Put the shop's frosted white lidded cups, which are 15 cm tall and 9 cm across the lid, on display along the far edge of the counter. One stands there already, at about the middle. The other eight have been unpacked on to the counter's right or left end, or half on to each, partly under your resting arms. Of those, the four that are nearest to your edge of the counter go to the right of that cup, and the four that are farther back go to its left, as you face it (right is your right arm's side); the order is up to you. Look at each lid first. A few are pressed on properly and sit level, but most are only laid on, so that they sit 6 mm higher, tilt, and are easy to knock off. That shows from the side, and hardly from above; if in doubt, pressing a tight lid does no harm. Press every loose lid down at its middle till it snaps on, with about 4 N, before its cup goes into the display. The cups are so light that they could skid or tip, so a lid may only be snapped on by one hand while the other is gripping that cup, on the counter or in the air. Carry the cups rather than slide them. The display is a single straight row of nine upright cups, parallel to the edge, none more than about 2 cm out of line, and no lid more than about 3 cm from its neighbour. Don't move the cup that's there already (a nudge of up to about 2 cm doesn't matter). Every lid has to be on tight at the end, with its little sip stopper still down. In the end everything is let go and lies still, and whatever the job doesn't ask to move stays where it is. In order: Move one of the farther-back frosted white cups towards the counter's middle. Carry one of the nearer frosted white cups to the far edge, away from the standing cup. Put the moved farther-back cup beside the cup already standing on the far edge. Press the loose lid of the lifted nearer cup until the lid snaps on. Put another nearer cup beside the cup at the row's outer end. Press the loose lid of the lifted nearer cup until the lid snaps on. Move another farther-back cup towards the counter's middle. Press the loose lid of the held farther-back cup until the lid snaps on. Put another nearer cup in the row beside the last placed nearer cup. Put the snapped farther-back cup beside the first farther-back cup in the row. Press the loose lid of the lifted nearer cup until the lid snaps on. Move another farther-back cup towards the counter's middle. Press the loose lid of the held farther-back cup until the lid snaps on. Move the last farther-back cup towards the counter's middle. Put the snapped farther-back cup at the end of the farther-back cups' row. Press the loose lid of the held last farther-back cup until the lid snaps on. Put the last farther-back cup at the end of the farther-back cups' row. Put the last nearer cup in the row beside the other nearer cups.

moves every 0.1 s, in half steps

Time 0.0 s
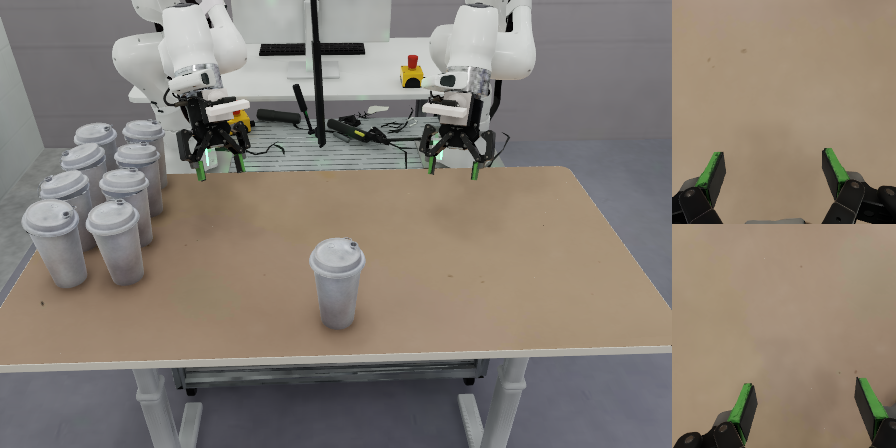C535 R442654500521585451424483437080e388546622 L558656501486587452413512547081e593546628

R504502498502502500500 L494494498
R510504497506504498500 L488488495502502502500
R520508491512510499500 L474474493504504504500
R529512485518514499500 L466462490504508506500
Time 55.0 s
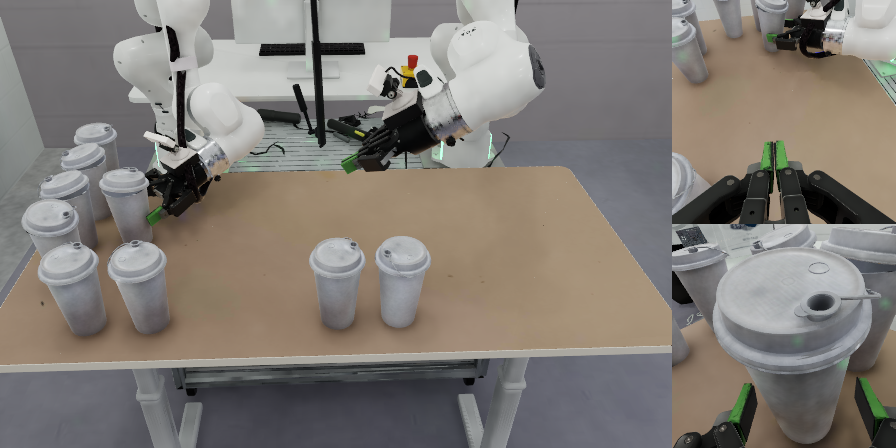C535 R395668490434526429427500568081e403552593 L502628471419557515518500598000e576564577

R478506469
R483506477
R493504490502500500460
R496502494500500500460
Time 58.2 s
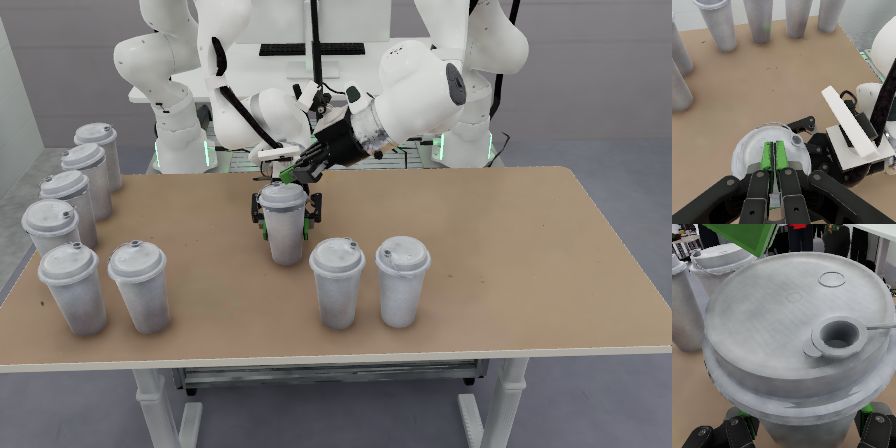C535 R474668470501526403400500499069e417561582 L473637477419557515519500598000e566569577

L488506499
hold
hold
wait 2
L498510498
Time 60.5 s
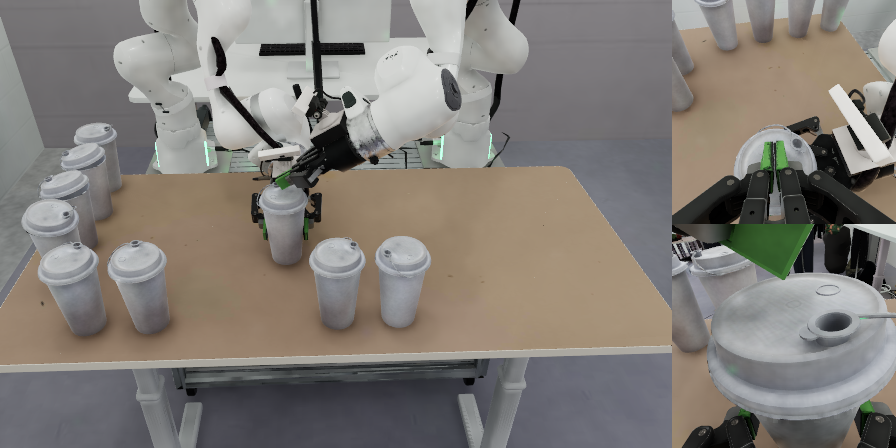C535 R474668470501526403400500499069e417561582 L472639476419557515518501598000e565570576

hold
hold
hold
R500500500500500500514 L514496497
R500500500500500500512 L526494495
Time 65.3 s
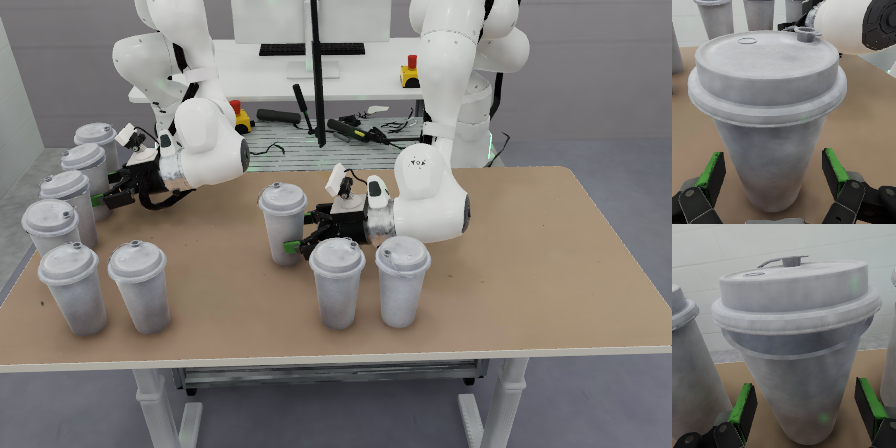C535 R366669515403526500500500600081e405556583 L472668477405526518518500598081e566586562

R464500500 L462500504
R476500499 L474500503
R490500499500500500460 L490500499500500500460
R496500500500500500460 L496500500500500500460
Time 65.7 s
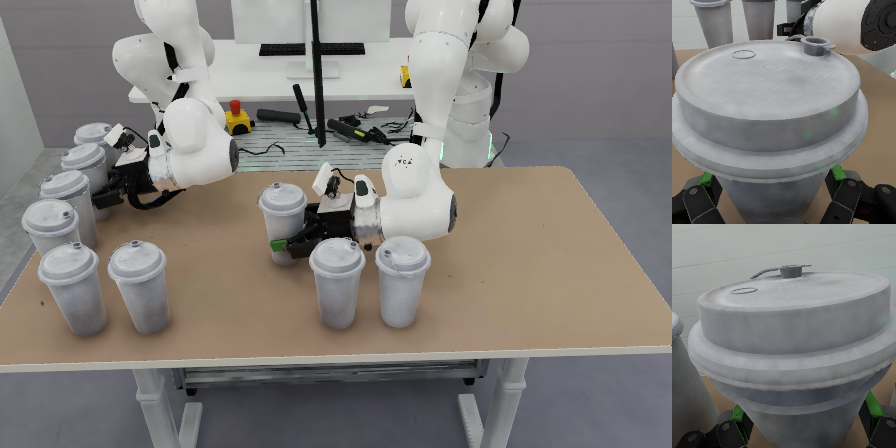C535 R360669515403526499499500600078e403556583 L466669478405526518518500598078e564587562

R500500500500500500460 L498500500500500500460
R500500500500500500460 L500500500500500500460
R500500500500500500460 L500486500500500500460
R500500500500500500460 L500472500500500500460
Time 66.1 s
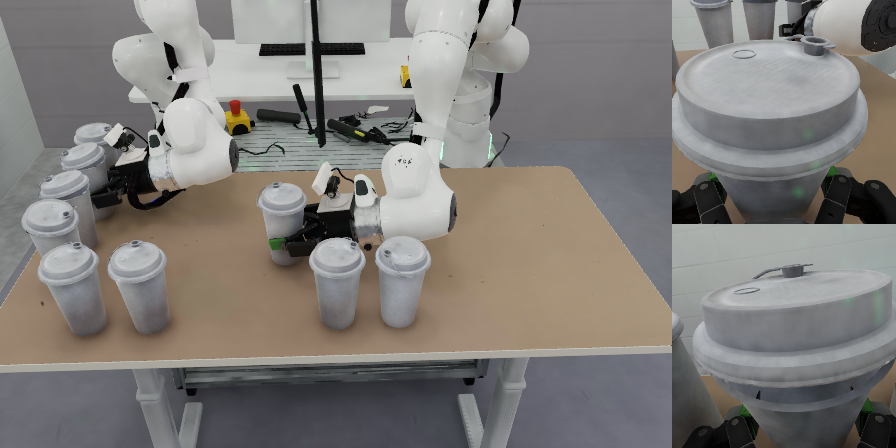C535 R360669515403526499499500600068e403556583 L466668477405526518518500598068e564587562

L520464503500500500460
L542468506
L582484510502492500490
L604492509500484500490
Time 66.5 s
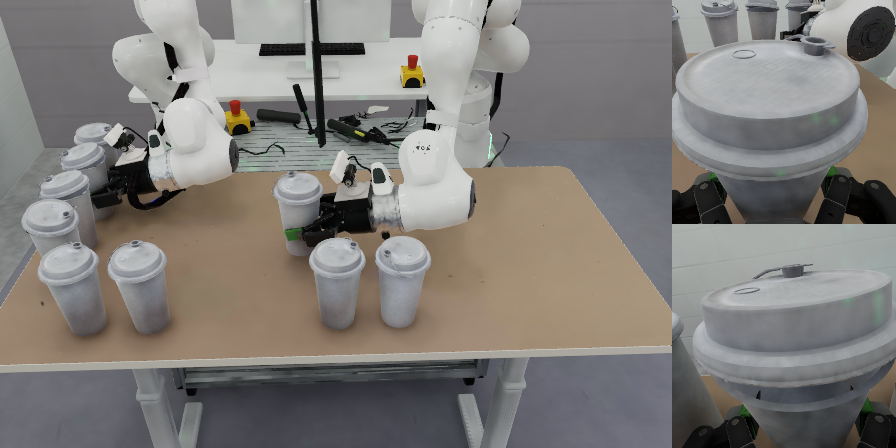C535 R360669515403526499499500600068e403556583 L477662477404526514514500599068e568580565

L623496514500474502490
L628494512500468502490
Re510500504 L630496505500464500490
Re510500504 L630496497498460500490
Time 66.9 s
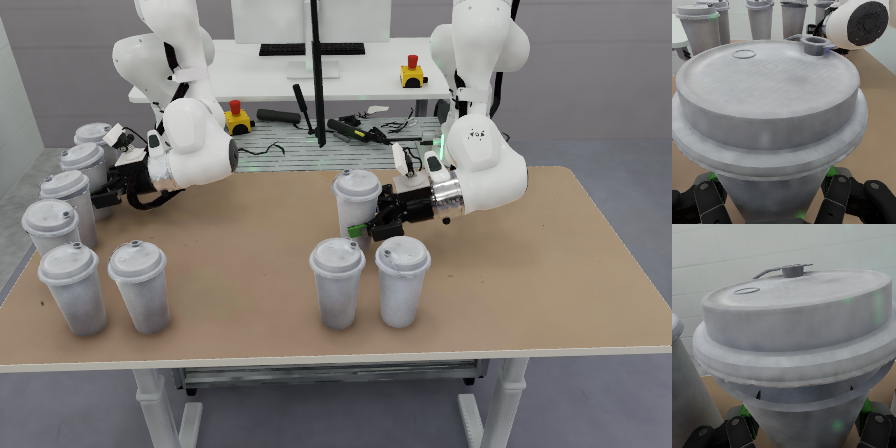C535 R360669515403526499499500600068e403556584 L505662477404526491491500600068e578567574

L627494482498458500490
L625496476500456502490
L620494460500456502490
L617494448498456500490
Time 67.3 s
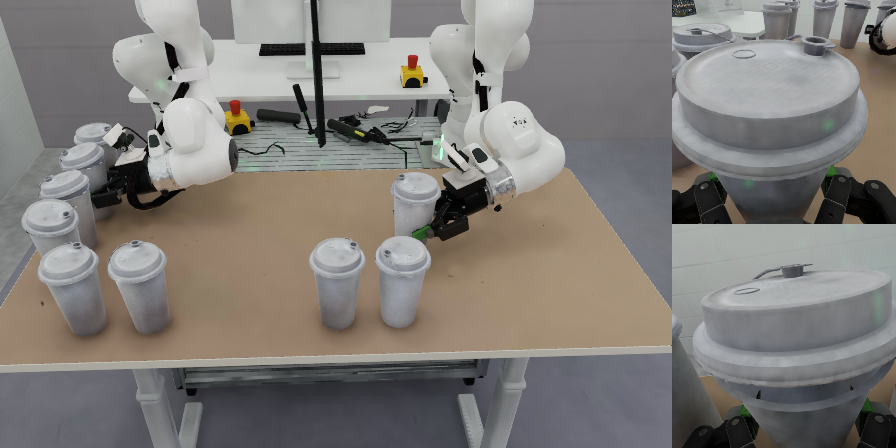C535 R360669515403526499499500600068e404556584 L531661470412526461460500592068e584561580

L602494429498458500490
L588494414500458500490
L557498393500462500490
L536500378500464500490
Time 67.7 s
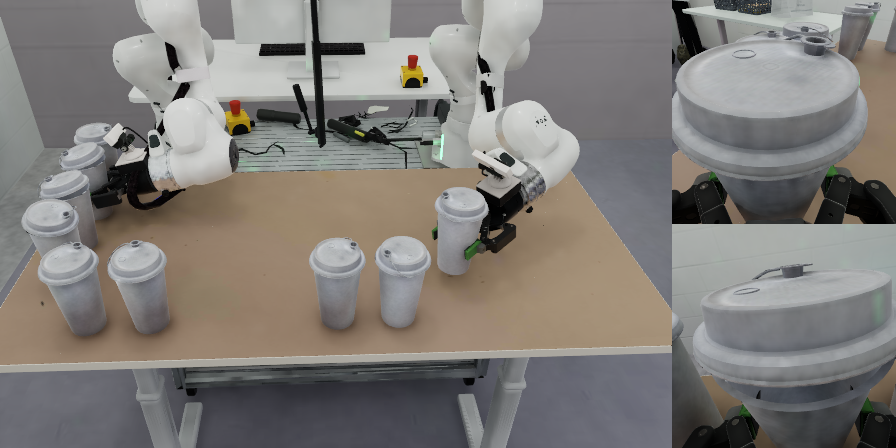C535 R360669515403526499499500600068e404556584 L548660454425526440437500578068e586561579

L508502378500470500490
L496502388500476500490
L490512421500484500490
L495528446500488500490
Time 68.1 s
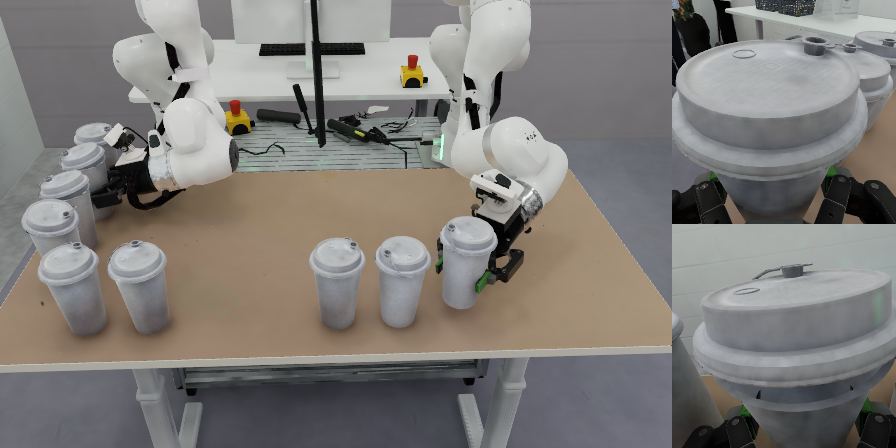C535 R360669515403526499499500600068e404556584 L548661432436526427425500566068e581570570

L499534478
L499526490
L500514498
L500508500
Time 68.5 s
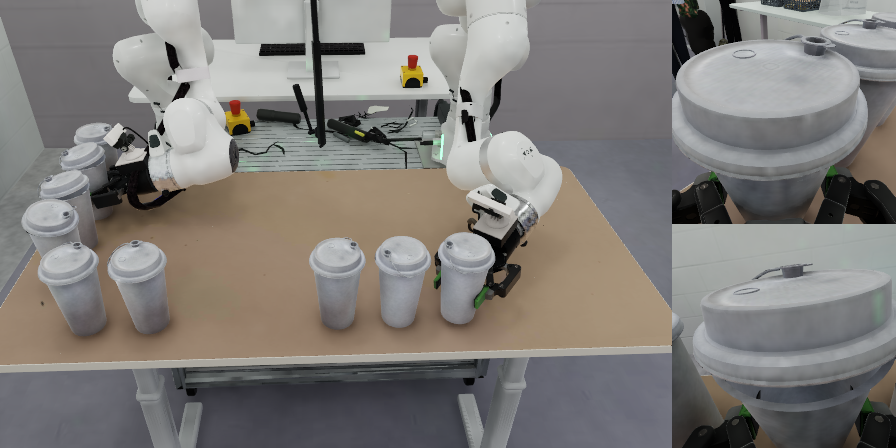C535 R360669515403526499499500600068e404556584 L547668429438526426423500564068e579575566

hold
hold
hold
hold
hold
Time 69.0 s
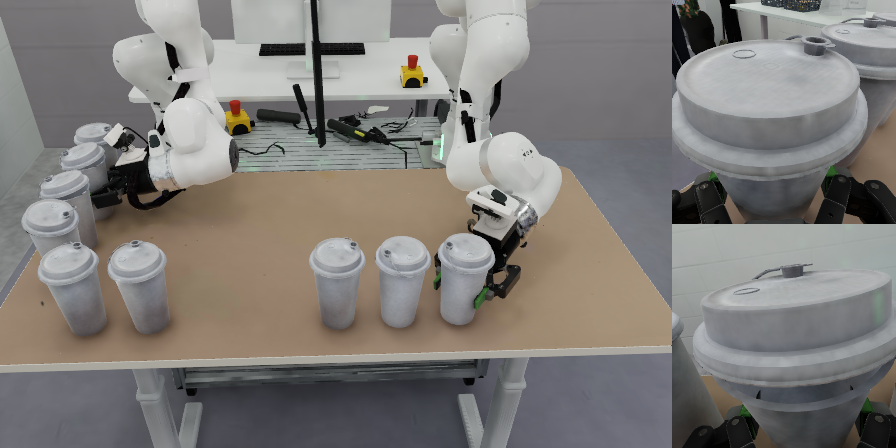C535 R360669515403526499499500600068e404556584 L547668429438526426423500564068e579575566

hold
R500490500 L502500500500500500514
R500480500 L502500502500500500513
R512460501 L502500502500500500513
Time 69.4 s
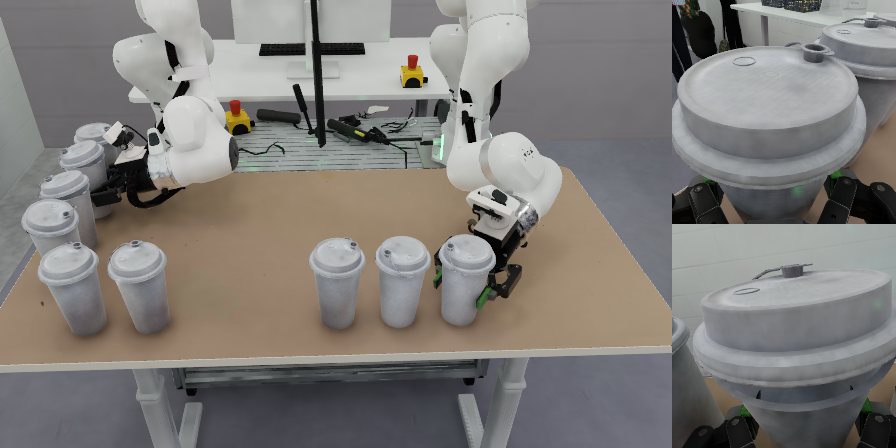C535 R361666515403526499499500600068e404555585 L548668429438526426423500564077e579575566

R522450501 L502500504500502500508
R552448499500492500490 L511496515
R572454496500484500490 L521494525
R590452495500470500490 L539488554
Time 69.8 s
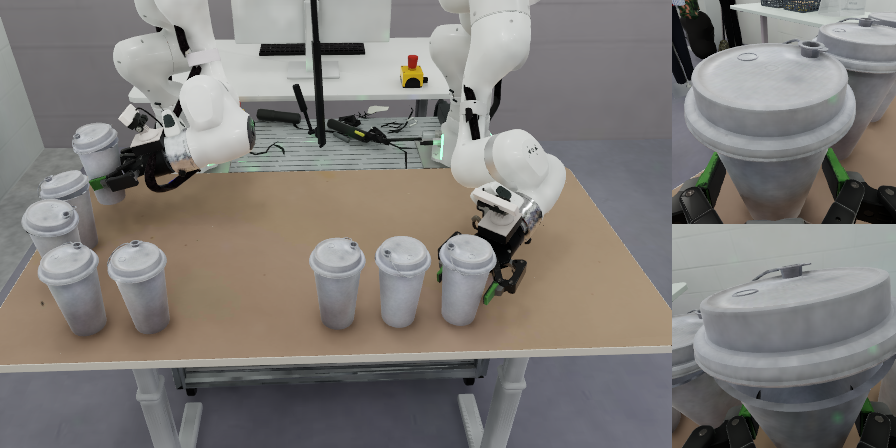C535 R373657513404526491490500600068e402552593 L551667432438526426423500564080e581572568

R590448495500462500490 L550482575
R589448490500456500490 L530478588502508500500
R587454488500454500490 L500474586502514498500
R585464484498452500490 L450470584504520496460
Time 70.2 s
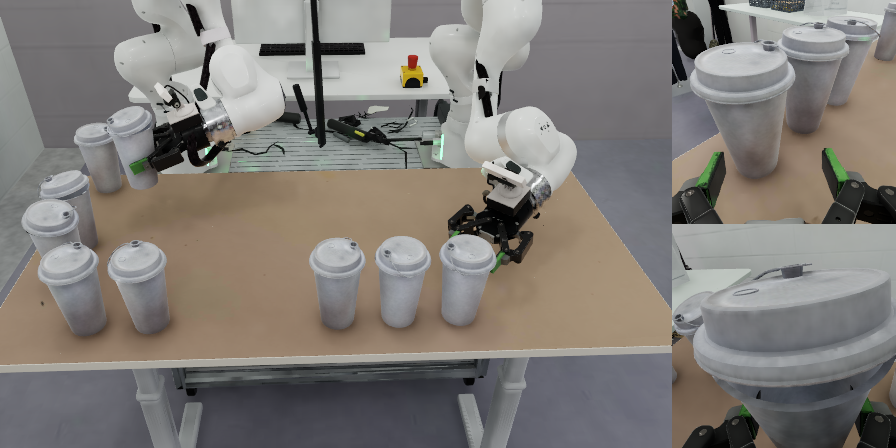C535 R391648511410527465464500593068e399548604 L555663447434526429427500568080e585563577

R581466484498452500490 L421462588506524494460
R577472480500454502490 L394454581508532492460
R579476476500454502490 L391452567508534490460
R582484472498452500490 L385454552509538488460
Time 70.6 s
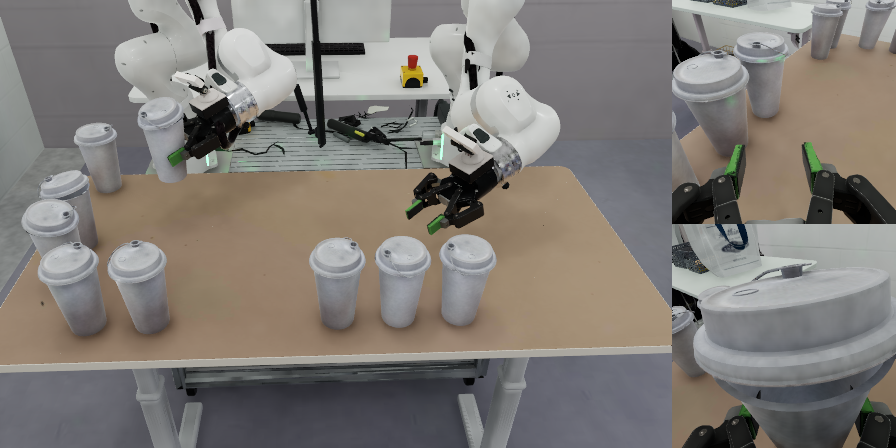C535 R411642506430526433431500572068e393547614 L532652465420533449446501584044e584556589

R580486472498452500490 L382456546509540488460
R578494466500454500490 L380454540507540486460
R580504460500454500490 L380454534505542486469
R577522448500454500490 L378454532505542486478
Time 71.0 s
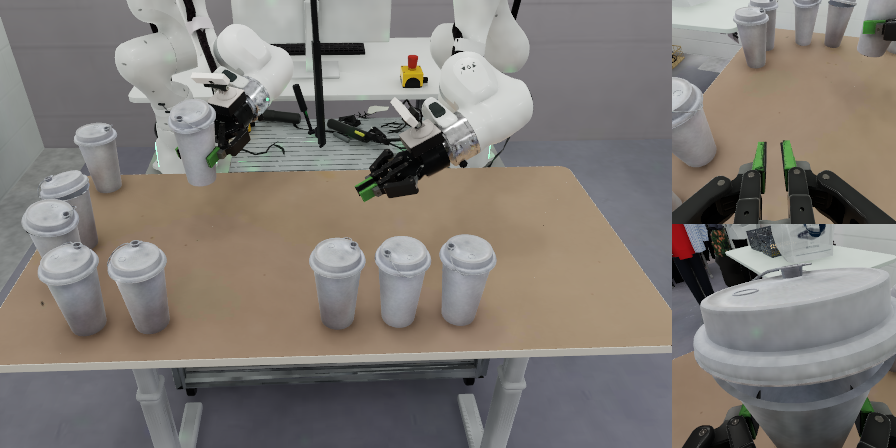C535 R429642498457527414410499545068e391547615 L505642474412542476475501597007e580555591

R571536440498454500490 L377454526505542486488
R560556431498458500490 L375456518505540486500
R552564429498462498490 L373456514503540486500
R533562440500474498490 L375454510501538488500
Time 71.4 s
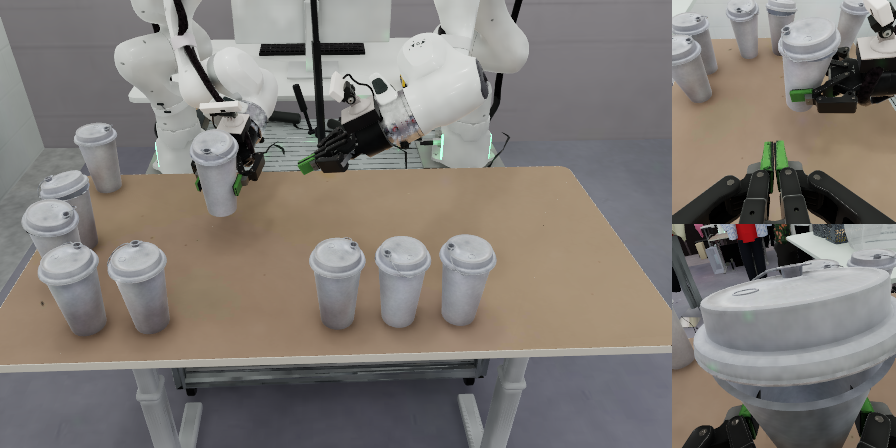C535 R440654485483526405402500518068e398548605 L479632480413550504505501600000e572561585

R523554449500484500490 L375456508501536488500
R516534469498494500490 L379460508501530488500
R509524480 L384466506499526490500
R502506492 L399496511498520492500
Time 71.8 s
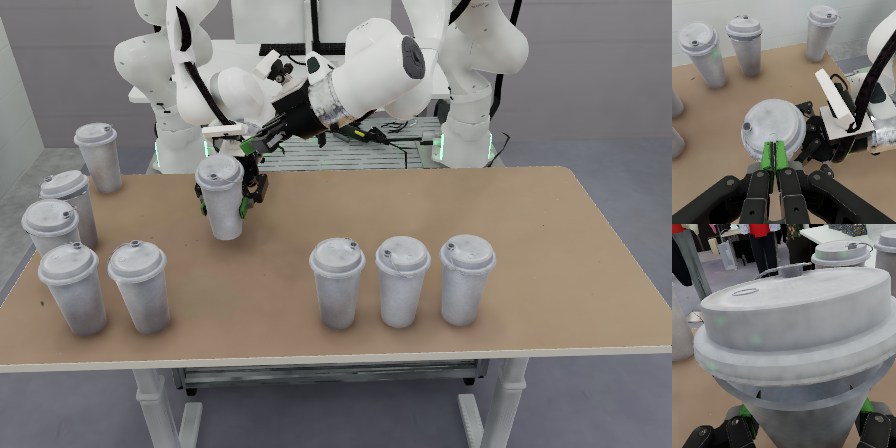C535 R443661479487526404401500514068e404551597 L456625483419555520525501597000e563570577

L411524514500516494500
L441534511500508496500
L462522506
L490504501
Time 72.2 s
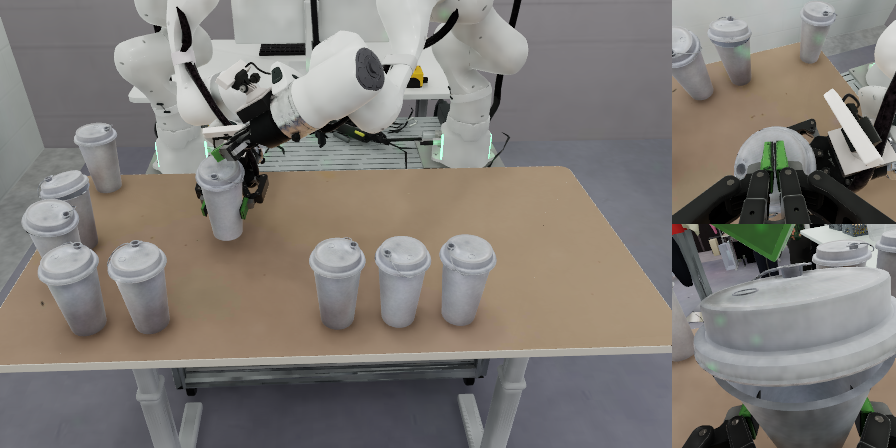C535 R443661479487526404401500513068e404551596 L442630486422557527532500595000e555580572

hold
hold
hold
hold
hold
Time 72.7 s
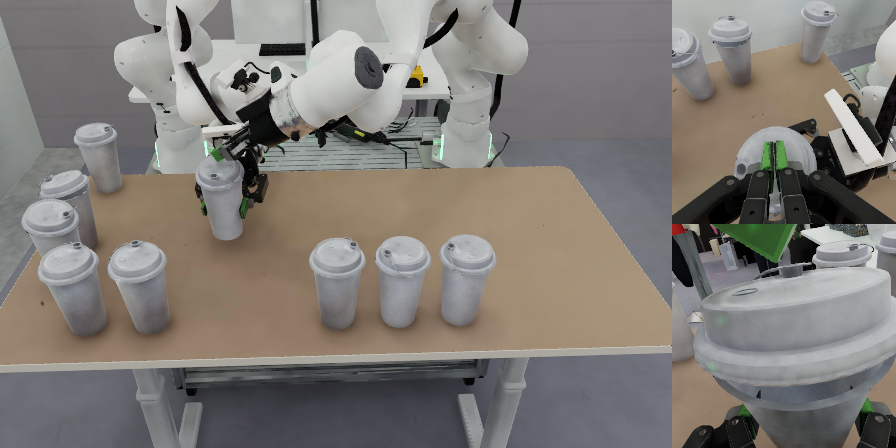C535 R443661479487526404401500513068e404551597 L442630486422557526532500595000e555580572

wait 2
L500510498
L500518500
L500524500
L498522498
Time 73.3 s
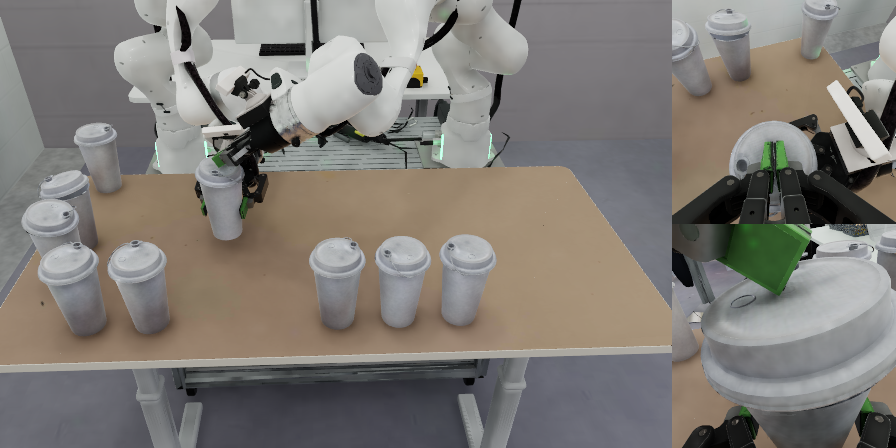C535 R443661479487526404401500513068e404551597 L442633486422557526532499595000e555580572

L498516498
L498516498
L498512498
L500510498
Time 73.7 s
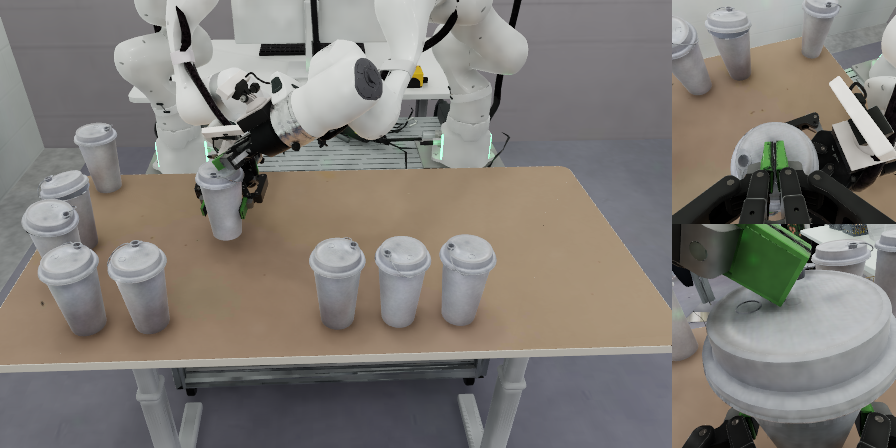C535 R443661479487526404401500513068e404551597 L442634486422557526532500595000e555580572

L500508498
L500508498
L500490500
L500472500
L500474500
R496506504 L500486500
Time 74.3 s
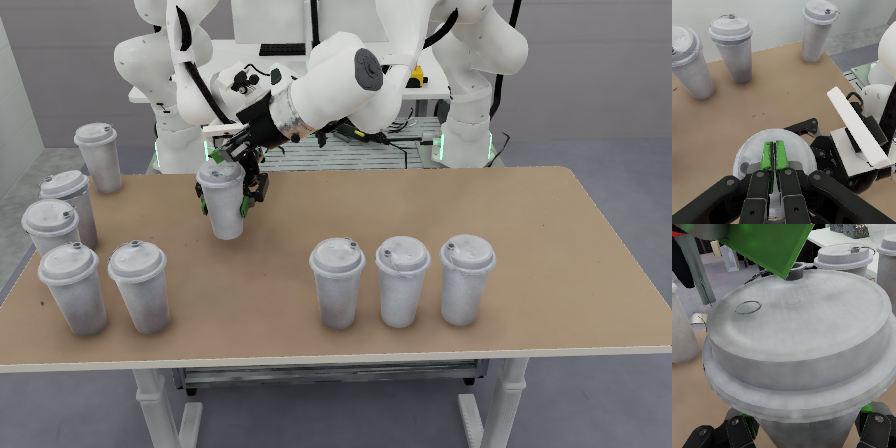C535 R443660479487525404401500513068e404551597 L442631486422557526531500595000e555580572

R496504502
hold
L500494500
L500496500
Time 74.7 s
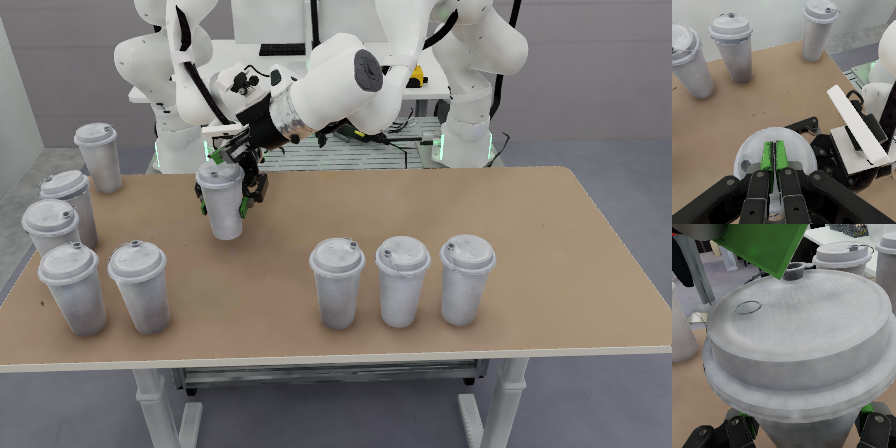C535 R443660479487526404401500513068e404551597 L442631486422557526532500595000e555580572

hold
hold
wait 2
L514496495
L526494491
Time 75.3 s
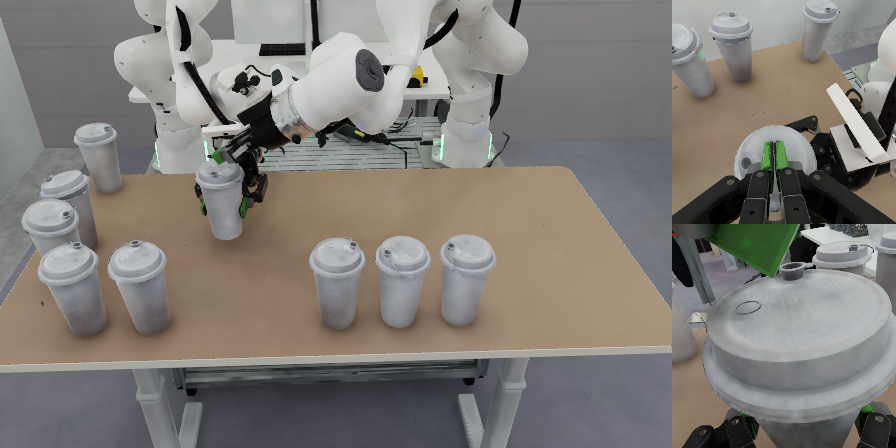C535 R443660479487526404401500513068e404551597 L444631485422557526531500595000e556580572

L563486481
L589484474
R501500488 L619486474500496500500
R499500474500502500490 L631494479500492500500
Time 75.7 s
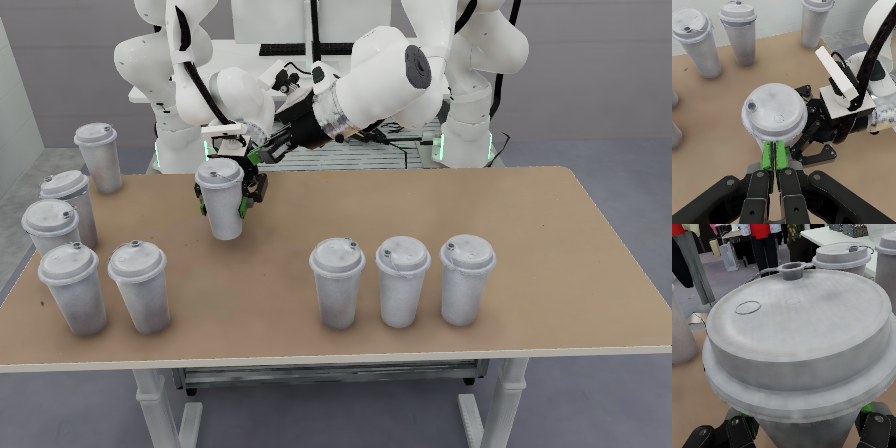C535 R443660479487526404401500513068e404551597 L460628480422557525530499595000e562575572

R499502438500508500490 L633500487500488502500
R500506412502512500490 L633502489500486502500
R502506384502520502490 L631504487500486500500
R500506374502526500490 L631502485498486500500
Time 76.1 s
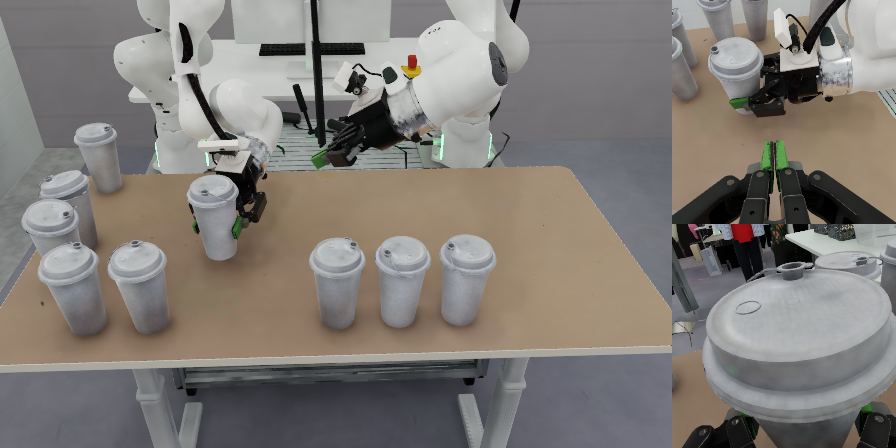C535 R442660459476526406403501525068e411557585 L492628475420557516519500598000e574564579

R503506368500528500490 L617500486498488500500
R505506370502528502490 L605502491500492502500
R500504382502524502490 L566502495
R501504394500518500490 L540502496
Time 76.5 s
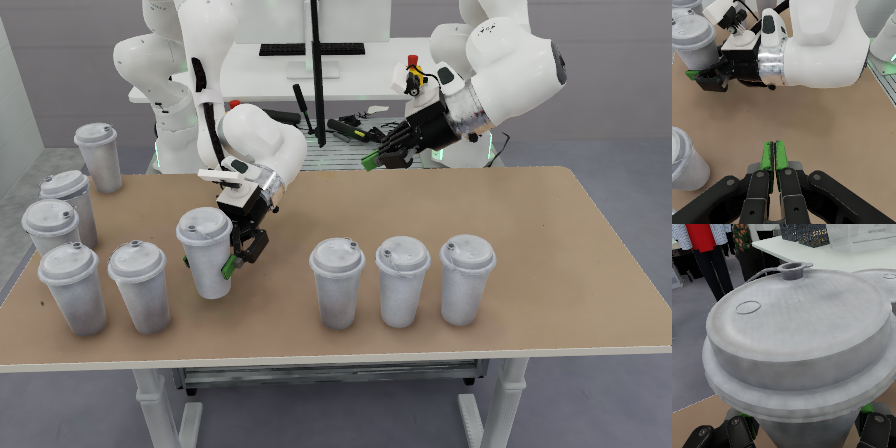C535 R442660434459526412409500542068e419570570 L511627473418557511514500599000e580561581

R500522426500510500490 L512502499
R499538450502506500490
R501538480
R502526494
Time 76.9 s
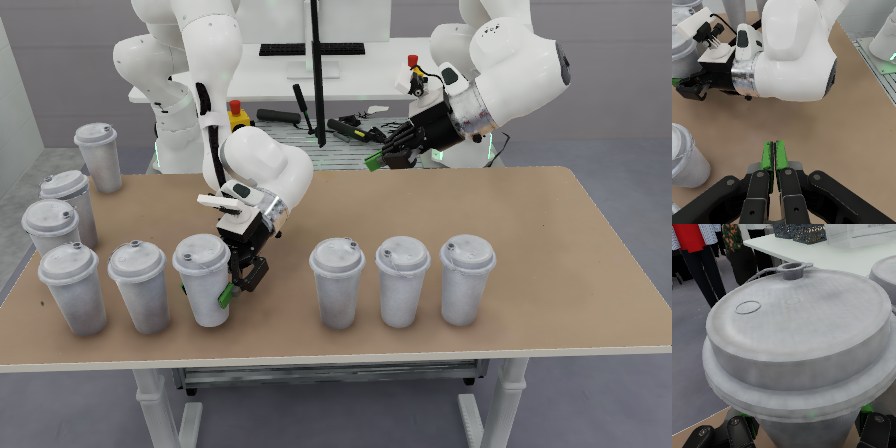C535 R442666425456526414411500545068e422578563 L512628472418557512514500599000e580561581

R500516500
R500514500
R500510498
R500506498
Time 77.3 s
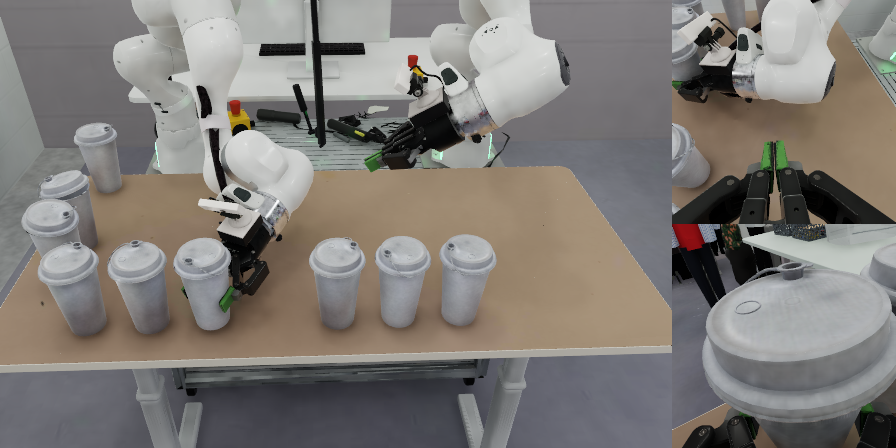C535 R442668425456527414411500546068e422579562 L512628473418557512514500599000e580561581

hold
hold
hold
hold
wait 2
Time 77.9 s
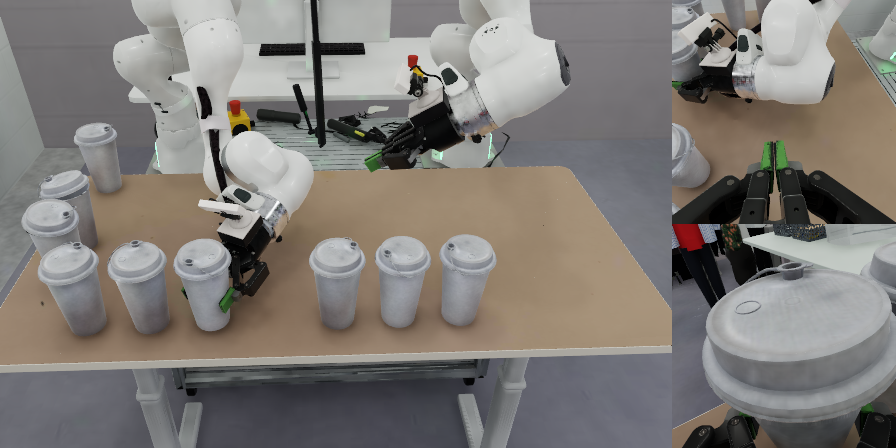C535 R442668425456527414411500546068e422580562 L512628473419557512514500599000e580561581

hold
hold
R500500500500500500514
R500500502500500500513
R500500502500502500513
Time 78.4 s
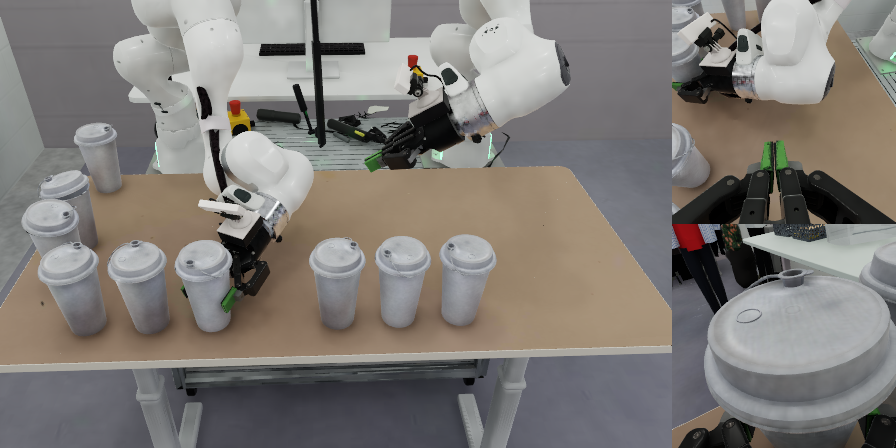C535 R442668425456526414411500546077e422580562 L512628473419557512514500599000e580561581

R502500504500502500507
R507498514
R513496525
R521488553
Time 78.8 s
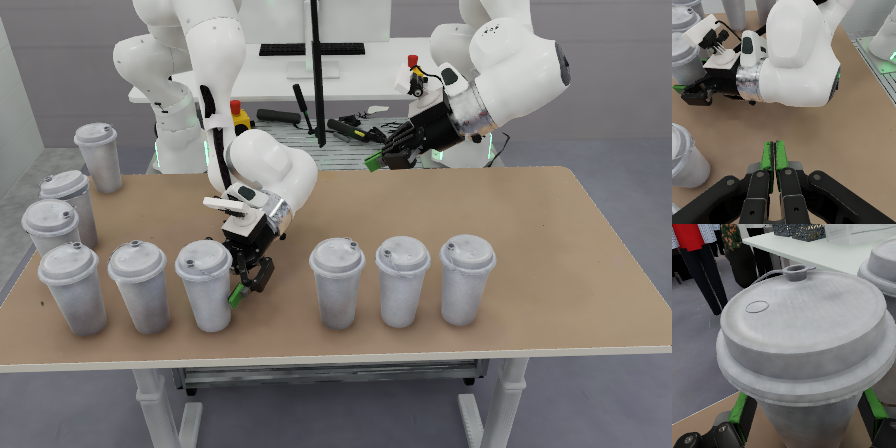C535 R444668429456526414411500546081e423578564 L512628473419557512514500599000e580561581

R530482576
R510484585500504500500
R482488579500506500500
R438496575500512500500
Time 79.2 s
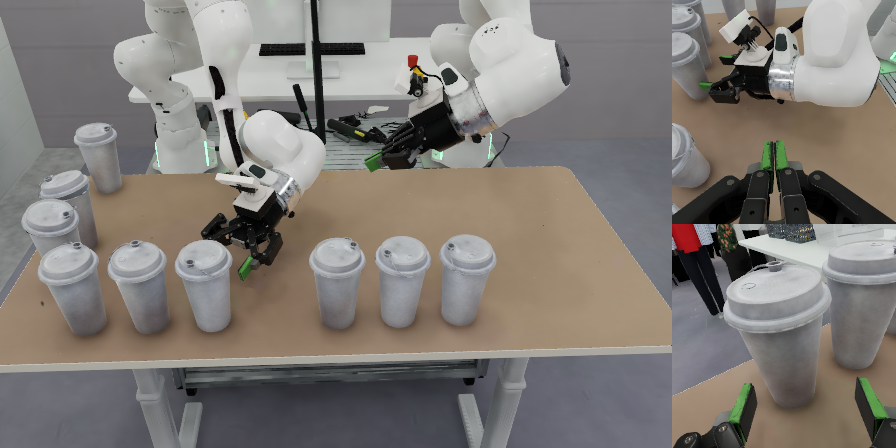C535 R444665444453526416413500549081e422570572 L512628472419557512514500599000e580561581

R416496580500516500500
R401496591500520500500
R401496593500522500500
R399496593500526500500
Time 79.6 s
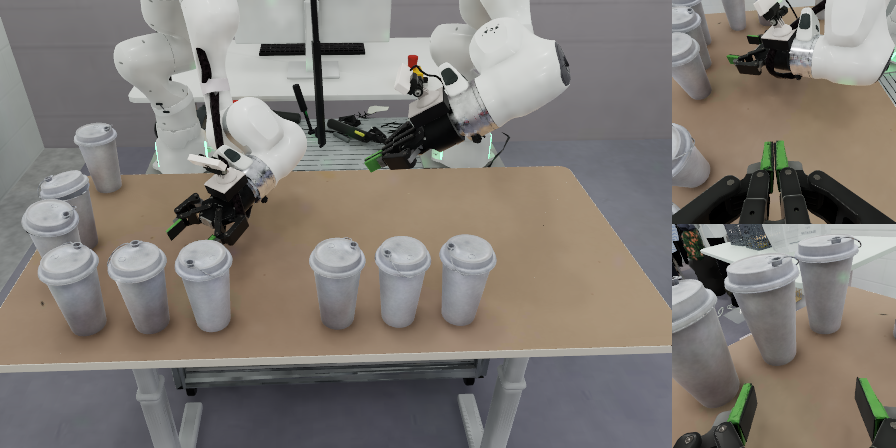C535 R427665459443526422420500559081e417562579 L512628472419557512514500599000e580561581

R403498591500526500500
R403498591500526500500
R401496593500524500500
R401496593502522500500
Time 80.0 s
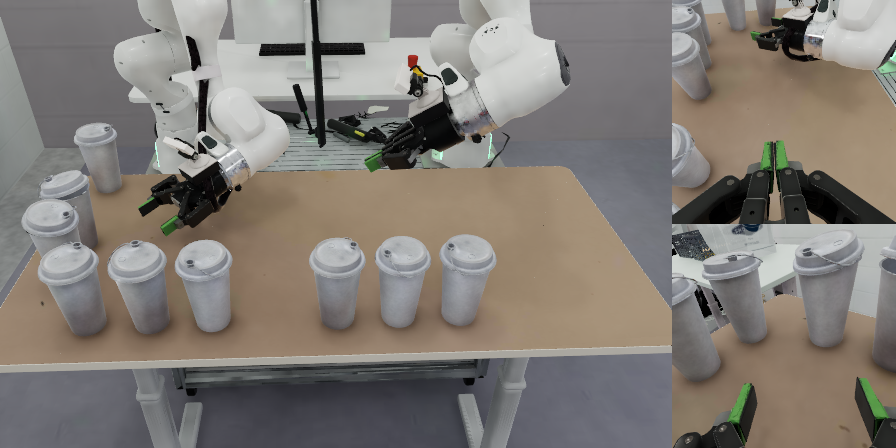C535 R404664480428525436434500575081e410556587 L512628472419557512514500599000e580561581

R401498593502520498500
R412498582500516498500
R422498572500512500500
R450498548500506500500
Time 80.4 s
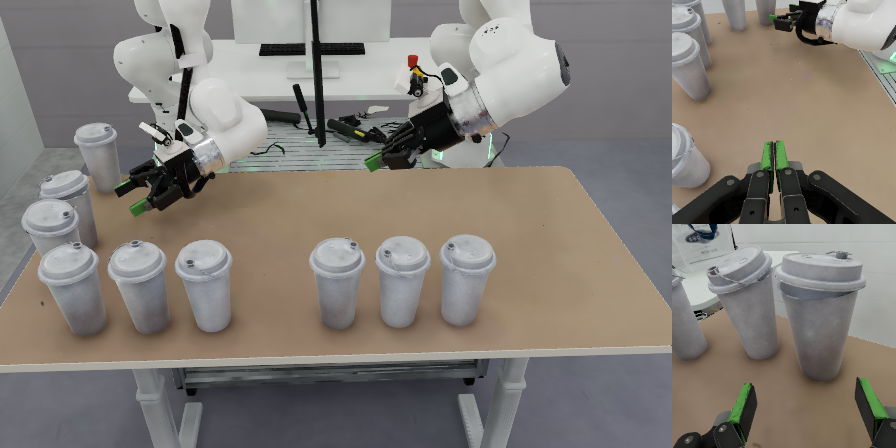C535 R388664494422526443441500581081e403551594 L512628472419557512514500599000e580561581

R468500530
R487500511
R494502506
hold
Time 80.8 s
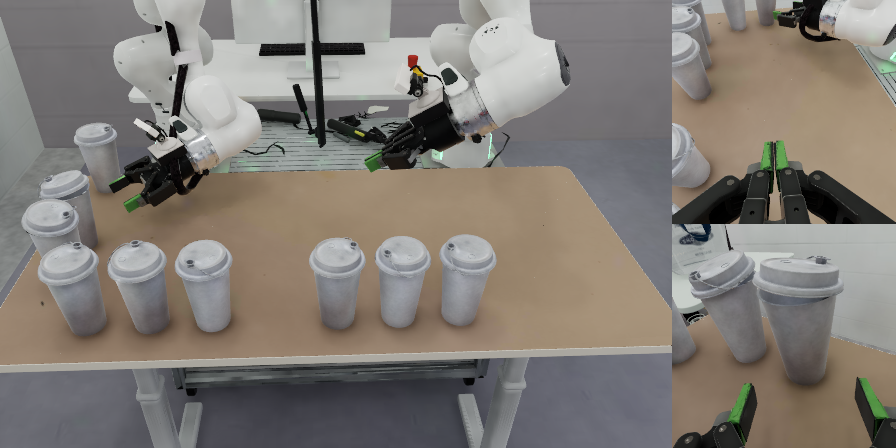C535 R384663498421525444442500582081e401550597 L512628472419557512514500599000e580561581

hold
hold
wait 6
R492504496
R482508491
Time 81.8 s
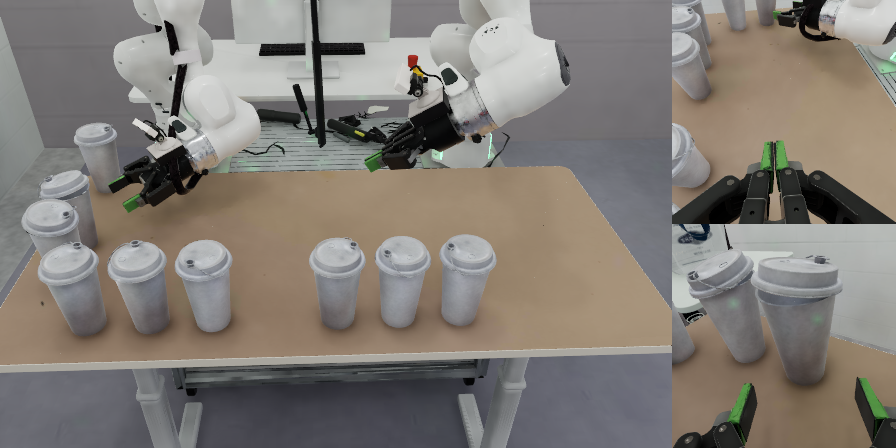C535 R383664498421526444442500582081e400550596 L512628472419557512514500599000e580561581

R463518474
R450528463
R436526451
R435516449
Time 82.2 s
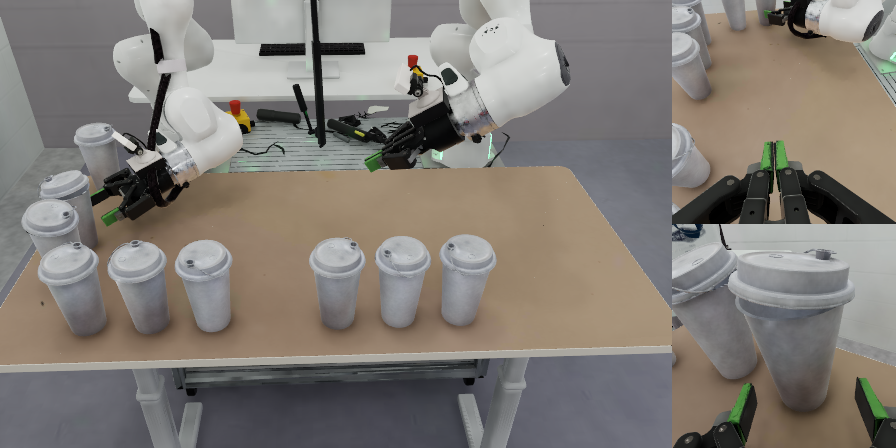C535 R374668492421526444442500582081e401552591 L512628472419557512514500599000e580561581

R442506455
R452506462
R471504473
R481504481
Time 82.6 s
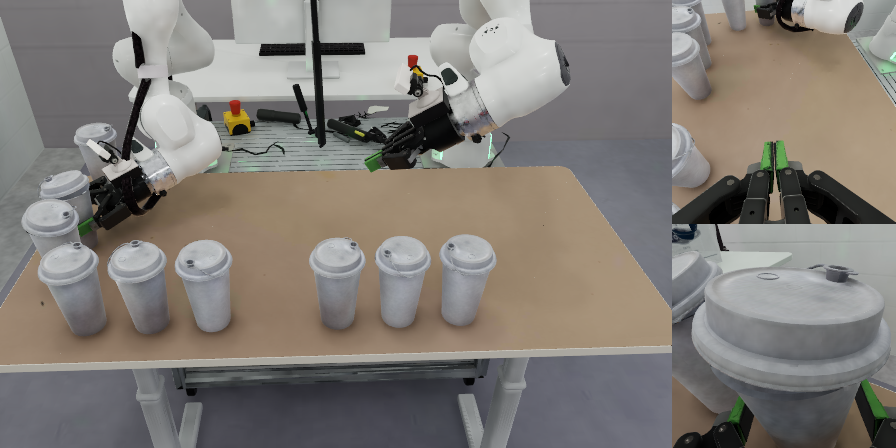C535 R363668484421526444442500582081e399553587 L512628472419557512514500599000e580561581

R493502490500500500460
R496502496500500500460
R498502496500500500460
R498502498500500500460
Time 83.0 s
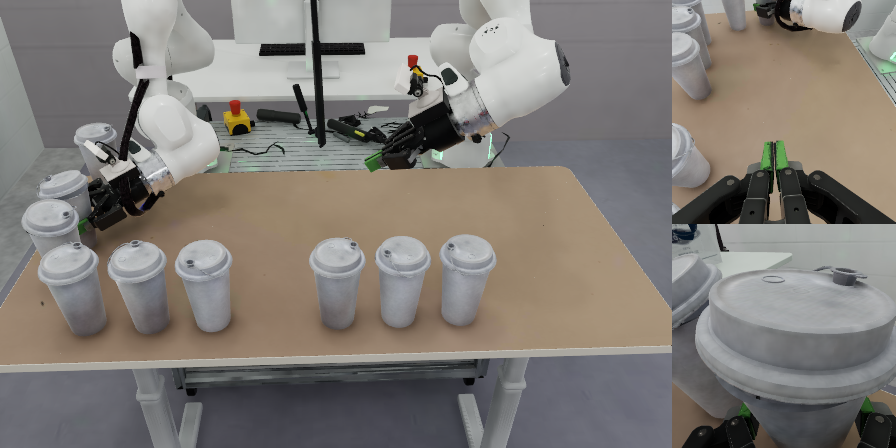C535 R363668483421526444442500582069e399553587 L512628472419557512514500599000e580561581

R498494498500500500460
R500484498500500500460
R510470501
R520462507
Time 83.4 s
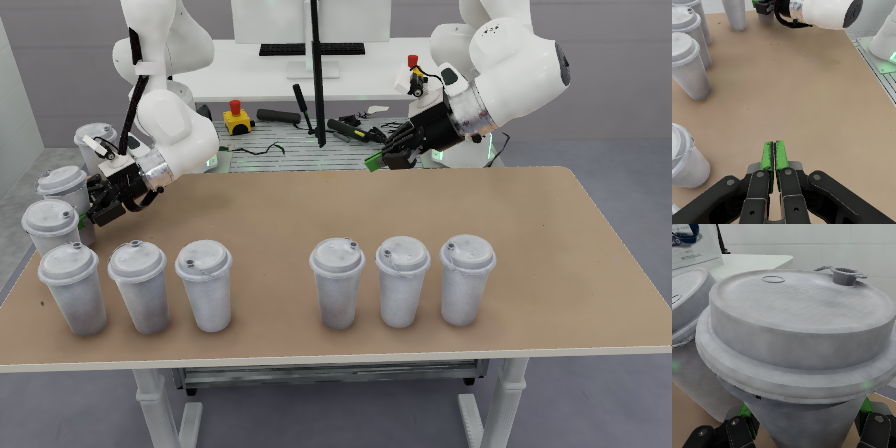C535 R363664483421526444442500582068e398552589 L512628472419557512514500599000e580561581

R547476516500498500490
R567490523500496502490
R589500525500488502490
R599496523498484500490
